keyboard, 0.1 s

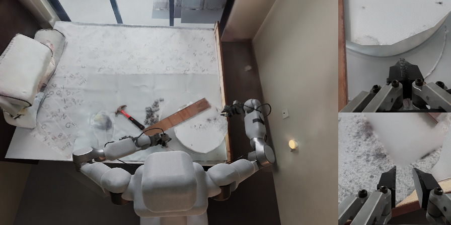R 409 1322 491, -38 91 17, 31 -5 95, 24. L -9 1336 284, 59 78 22, 35 0 -94, 0. Camera 1487, -2 93 36, 100 2 0

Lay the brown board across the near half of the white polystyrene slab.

R> a15 r1 i1 q2 l1 z11 L> a10 r3 s3
